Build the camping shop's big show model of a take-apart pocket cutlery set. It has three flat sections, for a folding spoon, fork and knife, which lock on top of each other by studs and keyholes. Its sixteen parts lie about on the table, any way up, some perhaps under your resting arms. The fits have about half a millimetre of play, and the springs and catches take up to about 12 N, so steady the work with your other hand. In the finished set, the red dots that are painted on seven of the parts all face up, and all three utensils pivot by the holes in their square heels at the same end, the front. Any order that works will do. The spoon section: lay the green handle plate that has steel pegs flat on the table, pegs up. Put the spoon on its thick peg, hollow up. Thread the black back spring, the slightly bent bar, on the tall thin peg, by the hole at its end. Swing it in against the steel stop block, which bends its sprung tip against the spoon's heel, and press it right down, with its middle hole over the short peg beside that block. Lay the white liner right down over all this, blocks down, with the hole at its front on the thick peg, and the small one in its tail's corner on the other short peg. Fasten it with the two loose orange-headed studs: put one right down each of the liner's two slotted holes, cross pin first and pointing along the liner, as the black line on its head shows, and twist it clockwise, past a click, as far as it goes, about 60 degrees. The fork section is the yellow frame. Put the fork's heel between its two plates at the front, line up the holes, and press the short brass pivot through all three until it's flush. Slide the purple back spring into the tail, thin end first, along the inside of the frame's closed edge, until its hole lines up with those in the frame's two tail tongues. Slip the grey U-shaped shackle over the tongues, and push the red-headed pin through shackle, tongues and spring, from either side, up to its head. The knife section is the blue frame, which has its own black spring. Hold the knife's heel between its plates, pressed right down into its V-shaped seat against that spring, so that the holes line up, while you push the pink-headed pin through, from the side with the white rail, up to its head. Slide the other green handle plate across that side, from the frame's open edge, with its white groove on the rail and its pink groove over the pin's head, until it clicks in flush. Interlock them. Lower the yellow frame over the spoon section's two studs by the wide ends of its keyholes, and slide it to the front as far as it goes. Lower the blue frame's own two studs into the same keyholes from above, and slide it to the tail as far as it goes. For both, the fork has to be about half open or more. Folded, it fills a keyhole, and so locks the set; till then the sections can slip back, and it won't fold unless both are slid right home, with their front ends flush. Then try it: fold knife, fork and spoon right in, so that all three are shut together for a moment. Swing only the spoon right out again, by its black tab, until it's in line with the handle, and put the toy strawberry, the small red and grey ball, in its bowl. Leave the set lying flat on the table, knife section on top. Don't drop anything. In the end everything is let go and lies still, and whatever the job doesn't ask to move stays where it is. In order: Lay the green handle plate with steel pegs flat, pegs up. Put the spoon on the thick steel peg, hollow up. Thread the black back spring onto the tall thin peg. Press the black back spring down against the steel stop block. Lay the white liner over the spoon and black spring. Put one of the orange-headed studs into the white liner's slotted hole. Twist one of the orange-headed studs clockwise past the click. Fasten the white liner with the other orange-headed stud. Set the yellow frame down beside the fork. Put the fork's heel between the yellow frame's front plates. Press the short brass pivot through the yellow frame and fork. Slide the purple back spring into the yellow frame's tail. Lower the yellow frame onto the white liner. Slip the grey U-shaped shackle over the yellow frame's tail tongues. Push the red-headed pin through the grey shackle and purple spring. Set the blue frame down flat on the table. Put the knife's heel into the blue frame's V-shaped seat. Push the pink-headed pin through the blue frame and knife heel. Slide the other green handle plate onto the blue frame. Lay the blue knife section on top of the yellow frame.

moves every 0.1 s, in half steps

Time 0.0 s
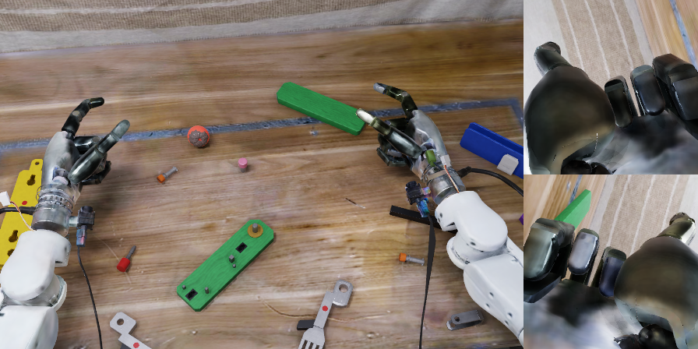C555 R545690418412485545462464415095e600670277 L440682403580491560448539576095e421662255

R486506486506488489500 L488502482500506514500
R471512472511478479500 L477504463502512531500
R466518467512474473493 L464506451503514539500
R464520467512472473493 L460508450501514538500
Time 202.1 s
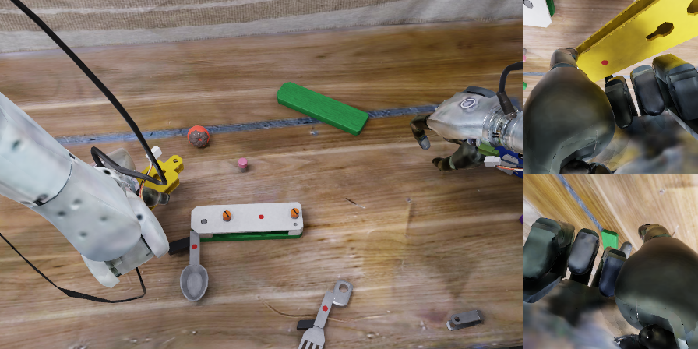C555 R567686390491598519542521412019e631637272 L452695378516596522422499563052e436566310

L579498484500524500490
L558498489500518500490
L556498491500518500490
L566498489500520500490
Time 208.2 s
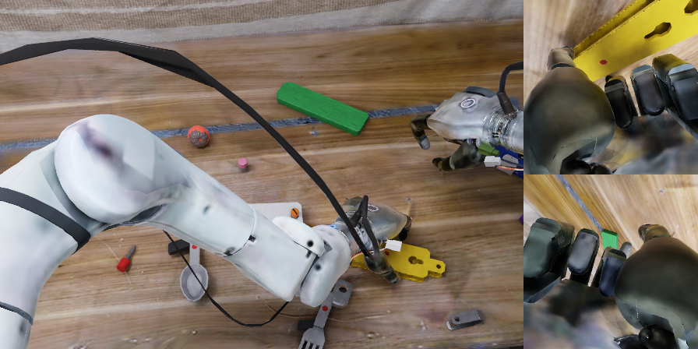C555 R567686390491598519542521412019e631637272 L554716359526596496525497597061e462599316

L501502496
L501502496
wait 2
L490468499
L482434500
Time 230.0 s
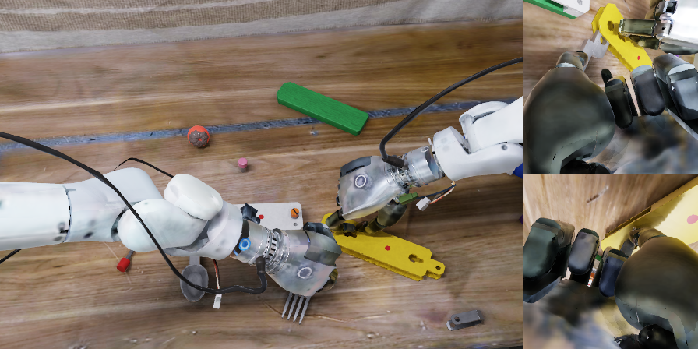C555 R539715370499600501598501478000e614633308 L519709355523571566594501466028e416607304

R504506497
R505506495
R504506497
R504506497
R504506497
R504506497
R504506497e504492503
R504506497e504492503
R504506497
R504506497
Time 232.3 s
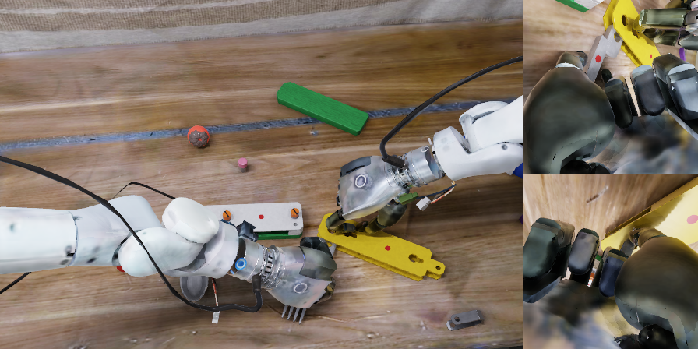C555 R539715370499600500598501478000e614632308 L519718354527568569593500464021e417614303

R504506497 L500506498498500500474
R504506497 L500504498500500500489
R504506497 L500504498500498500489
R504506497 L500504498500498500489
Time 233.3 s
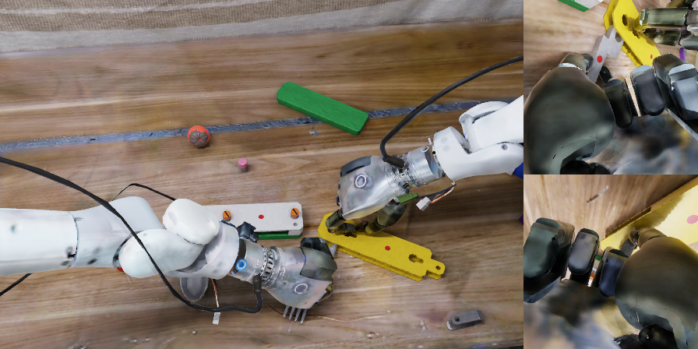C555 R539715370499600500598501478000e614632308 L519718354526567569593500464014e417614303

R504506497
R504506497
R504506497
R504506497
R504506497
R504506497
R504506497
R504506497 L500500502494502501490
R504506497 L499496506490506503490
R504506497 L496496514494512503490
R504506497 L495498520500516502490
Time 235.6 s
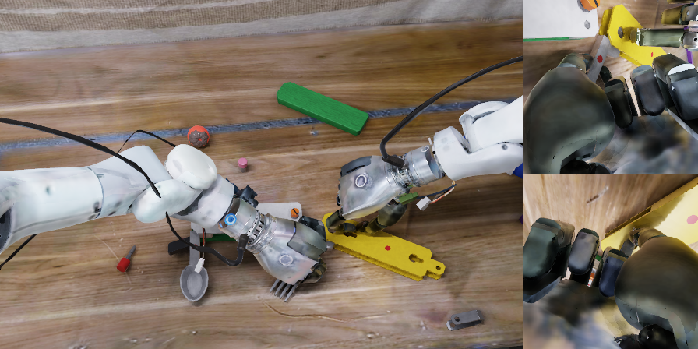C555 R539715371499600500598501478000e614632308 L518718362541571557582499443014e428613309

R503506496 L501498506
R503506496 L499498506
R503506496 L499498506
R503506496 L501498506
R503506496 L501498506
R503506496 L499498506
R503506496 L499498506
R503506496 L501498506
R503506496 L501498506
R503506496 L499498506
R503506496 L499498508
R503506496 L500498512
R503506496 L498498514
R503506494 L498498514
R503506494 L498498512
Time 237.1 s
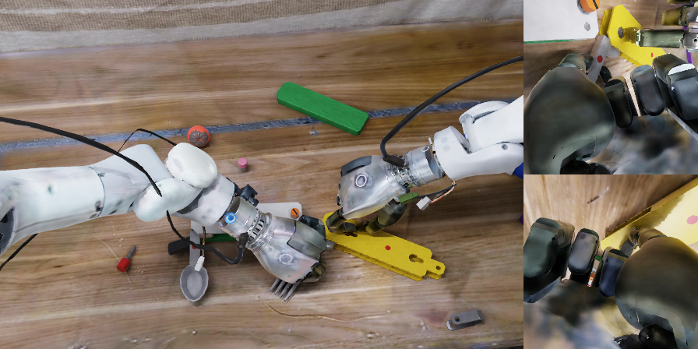C555 R539715371500600501598501478000e614632308 L519718362542571557582499442014e428614309

R503506494 L498498512
R503506494 L498498512
R503506494 L498498512
R503506494 L498498512
R503506494 L497498510
R501506494 L497498510
R501506494 L499498510
R503506494 L499498510
R503506494 L497498510
R503506494 L497498510
R501506494 L499498510
R501506494 L499498510
R503506494 L496498514
R503506494 L496498518
R503506494 L496498518
R501506494 L496498516
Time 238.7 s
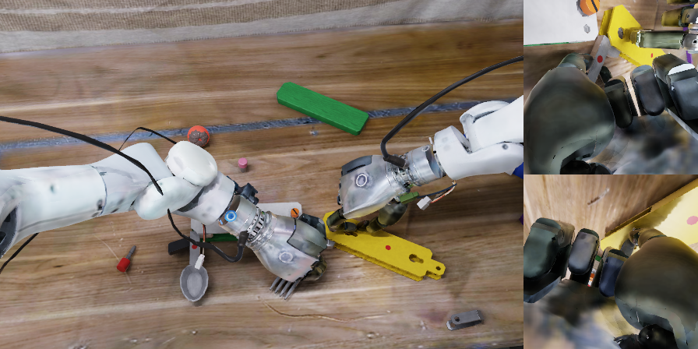C555 R539715371500600501598501478000e614632308 L519718363542571557581498442014e429614309

R501506492 L496498516
R501506492 L496498516
R501506492 L496498516
R501506492 L496498514
R501506492 L496498514
R501506492 L496498514
R501506492 L494498513
R501506492 L494498513
R501506492 L496498514
R501506492 L496498514
R501506492 L496498514
R501506492 L494498517
R501506492 L493498519
R501506492 L495498520
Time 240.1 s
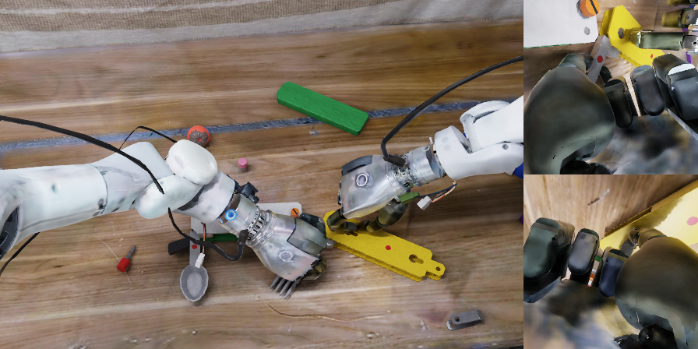C555 R539715371500600501597500478000e614632308 L519718363542571556581498442014e429614310

R499506492 L495498520
R499506492 L494498517
R499506492 L494498515
R499506492 L494498515
R499506492 L494498515
R499506492 L494498515
R499506492 L494498515
R499506492 L494498515
R499506492 L494498515
R499506492 L494498515
R499506492 L494498515
R499506492 L494498515
R499506492 L494498511
R499506492 L497500508502500500490
R499506492 L500500502
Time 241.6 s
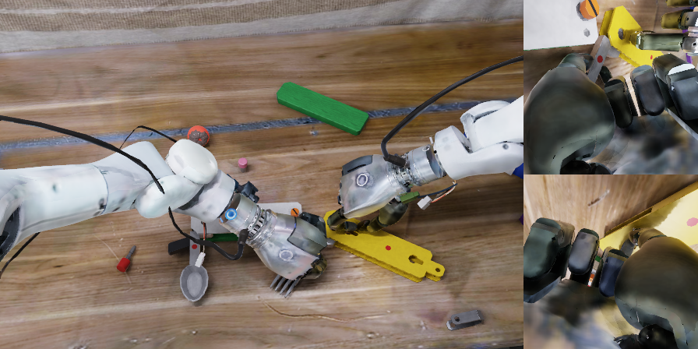C555 R539715371500600501597500478000e614632308 L519718363542571557581498442014e430614310

R499506492 L500500498500500500490
R499506492 L501498496498500502490
R499506492 L501498494497500504490
R499506492 L501498494
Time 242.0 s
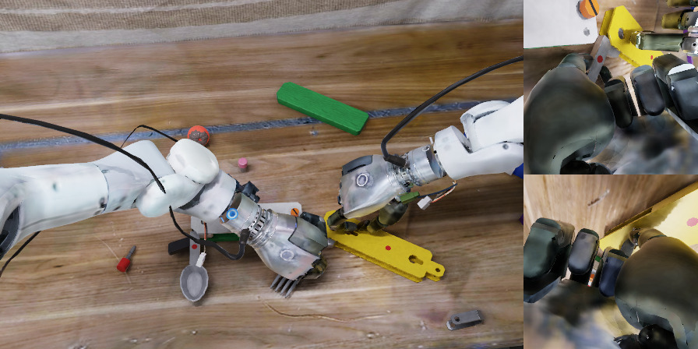C555 R539715371500600501597500478000e614632308 L519718363541571557582499442014e430614310

R499506492 L501498496
R499506492
R499506492
R499506492
R499506492
R499506492
R499506492
R499506492
R499506492
R499506492
R499506492
R499506492
R499506492 L500500502500502500490
R499506492 L499500506500504500490
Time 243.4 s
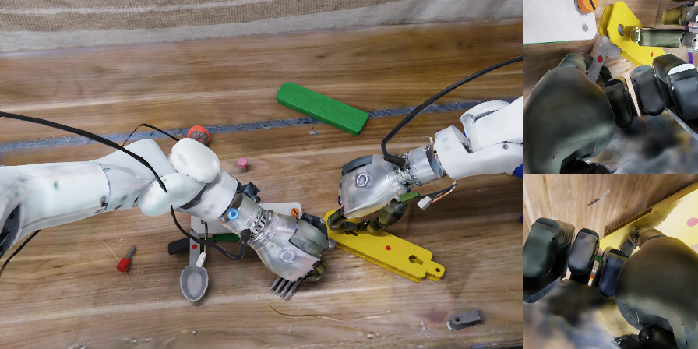C555 R539715371500600501597500478000e614632308 L519718362541572555581499441014e430613310

R499506492 L498500512500504502490
R499506492 L498500514502504500490
R499506492 L498500514
R499506492 L498500514502502500490
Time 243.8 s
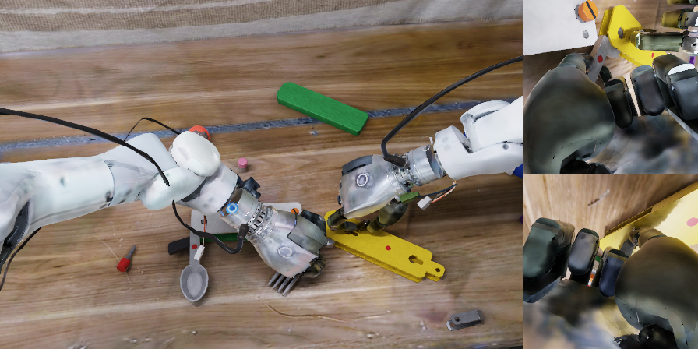C555 R539715371500600501597500478000e614632308 L519718364543572554579499439014e432614311

R499506492 L499500508
R499506492 L499500508
R499506492 L499500506
R499506492 L499500506
R499506492 L499500506
R499506492 L499500506
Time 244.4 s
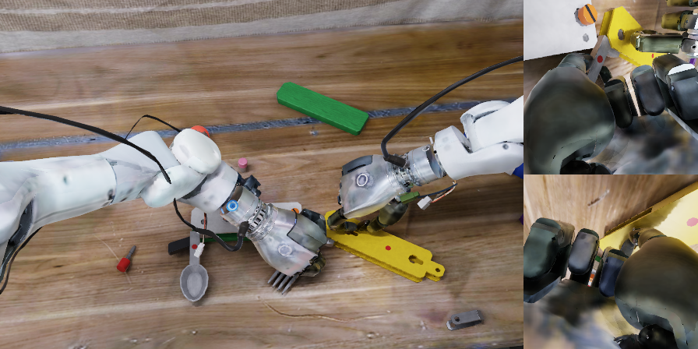C555 R539715371500600501597500478000e614632308 L519718364543572554579499438014e433614311

R499506492
R499506492
R499506492
R499506492
R499506492
R499506492
R499506492
R499506492
R499506492
R499506492 L498500500500500500514
R499506492 L498500500500500500511
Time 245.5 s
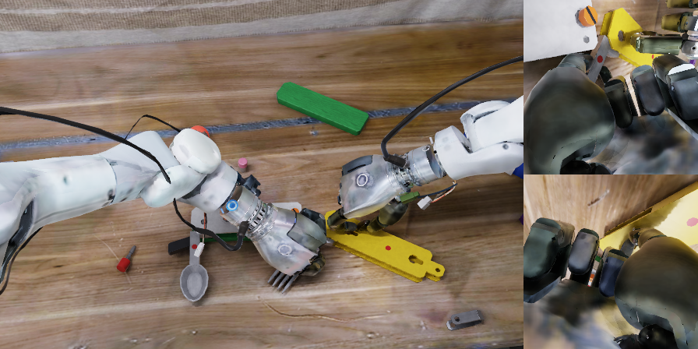C555 R539715371500600501597500478000e614632308 L519718365543572554579500438017e433614311

R499506492 L500500500500500500509
R499506492
R499506492
R499506492
R499506492 L488480484
R499506492 L477464473
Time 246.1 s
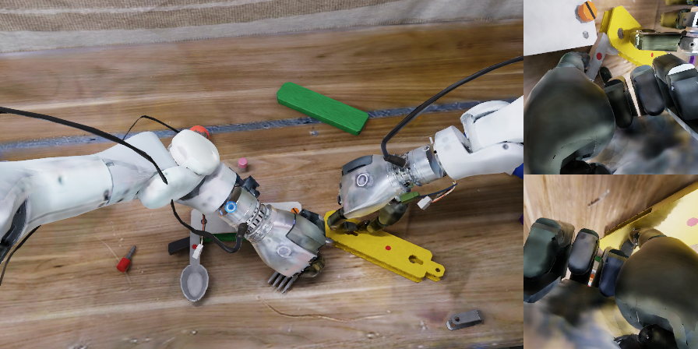C555 R539715371500600501597500478000e614632308 L517716363543572554579500438020e431612310

R499506492 L474456470
R499506492 L482470484
R499502496 L493486493
R500500500 L498496498
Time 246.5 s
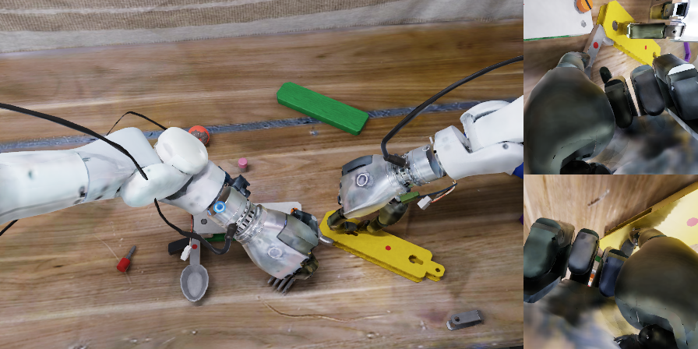C555 R539715371500600501598500478000e614632308 L515712360543572554579500438020e425608309

R500488500
R500480500
R498474502e510480499
R493470507e510478499
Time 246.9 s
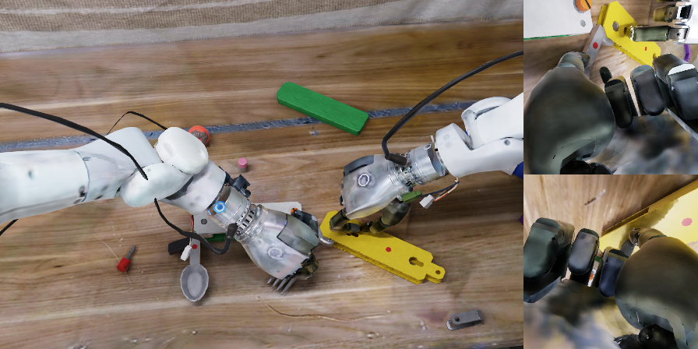C555 R540714370501600499598498478000e614630309 L515712360543572554579500438020e425608309

R493472509
R493474507
R495472507 Le505490505
R493472507 Le505490505
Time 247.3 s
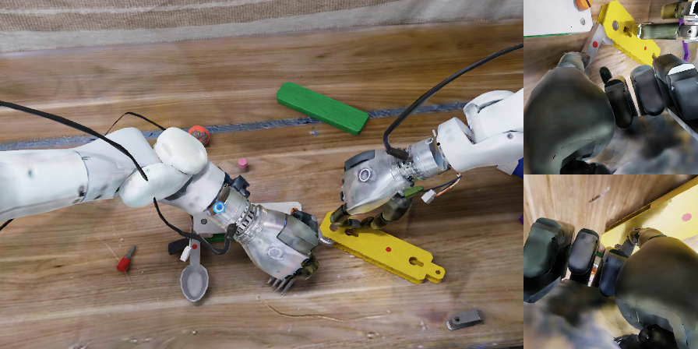C555 R540711370501600499598498478000e615628309 L515711360543572554579499438020e425607310

R493478507
R493484507
R493486507
R493486507
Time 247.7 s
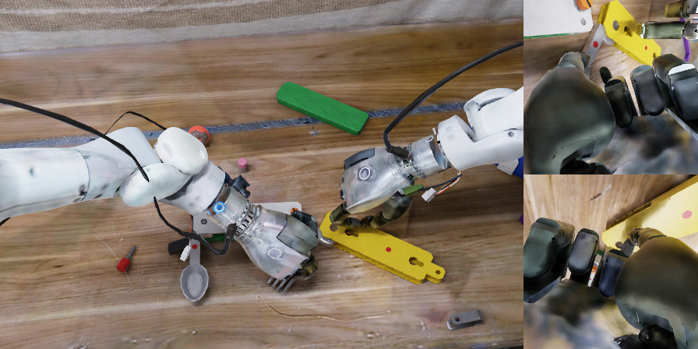C555 R540710370501600499598499479000e615628309 L515712360543572554579499438020e426606310

R495488507
R495488507
R495488507
R497492506
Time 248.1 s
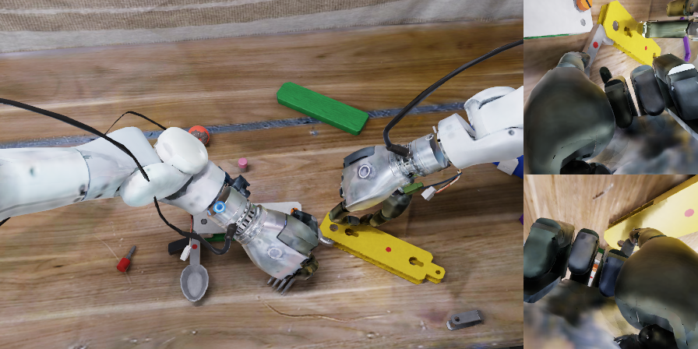C555 R540709370501600500598499479000e615628309 L515712360543572554579499438020e426606310

R497494504
R497494504
R497494504
R497494504
R497494504
R497496504
hold
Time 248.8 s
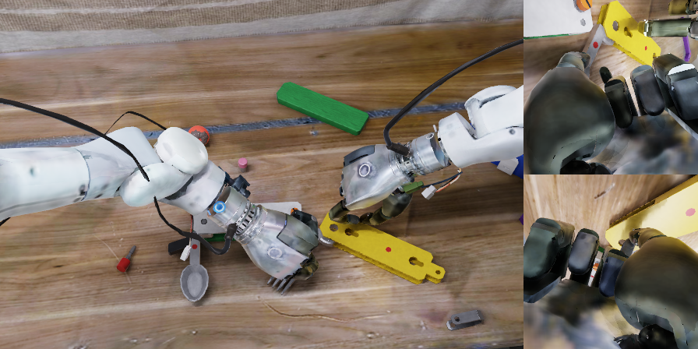C555 R539709371500600500598500478000e616627308 L515712360543572554579499438020e425606310

hold
R511490510504512503500 L471492504494490497500
R524480517505524505500 L442484509491478495500
R530482516503524504500 L430484513490476497500
R521482511503520504500 L430484511490476497500
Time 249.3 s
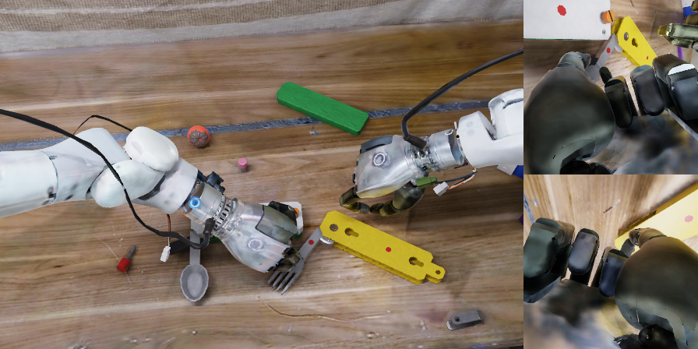C555 R544705374497600503593503464000e621625303 L506709362538574555586494449020e418605306

R522478513503524504500 L428482509491474495500
R526480514503522504500 L430484509491474495500
R525482511503522504500 L429486507491474495500
R524480513503524504500 L429484507491474495500
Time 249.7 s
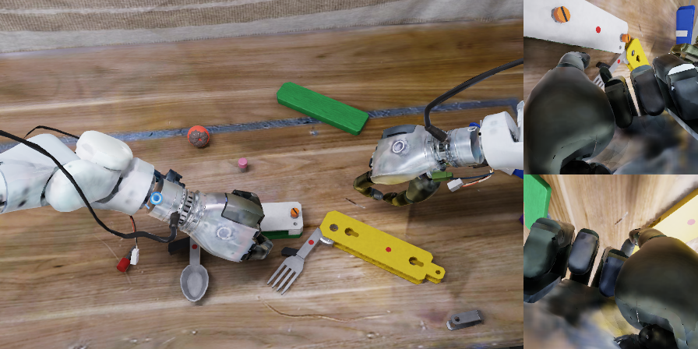C555 R549701378495600506586507449000e627621296 L493706364531576557593488465020e409603300

R522482513503522504500 L433486505491476495500
R523480511503522504500 L431486503491474495500
R524478513503526504500e519486462 L427486500489472494500
R522480513503522504500e514490468 L434490499490476497500
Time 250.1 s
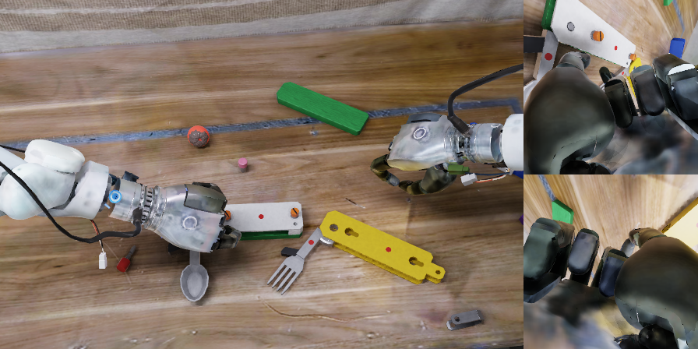C555 R555696381493599510575511435000e631617289 L479703365524579556597482484020e401601293

R521480511503520504500 L434492499490476497500
R526478516505526505500 L432490497489474494500
R522480513503522504500 L436492498491476495500
R519484509503520504500 L434492495491476495500
